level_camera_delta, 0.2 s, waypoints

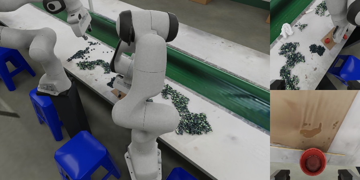R -74 892 775, -32 83 -45, 81 0 -58, 61. L -277 564 988, 26 97 -1, -9 1 -100, 78. Camera 941, 0 73 69, 100 1 0

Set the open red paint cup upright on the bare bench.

R495518499500500501501 L500500500500500500500
